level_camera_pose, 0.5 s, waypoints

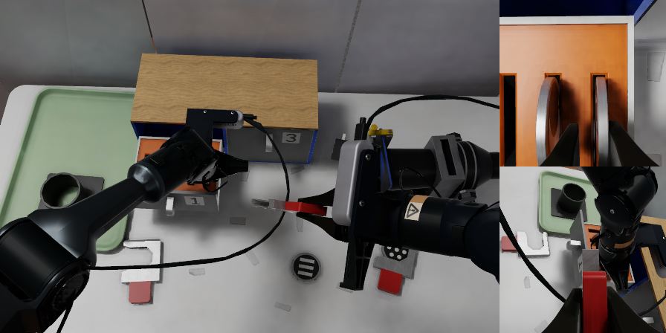R 71 570 226, -76 56 33, 15 -35 93, 11. L -84 832 411, 0 93 37, 100 1 -4, 15. Camera 956, 0 90 45, 100 0 0
R518643306424556533515465593011 L479708353500593537600501496015

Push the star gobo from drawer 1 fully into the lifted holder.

R518643306424556534515465593000 L476696352502593537600500495016
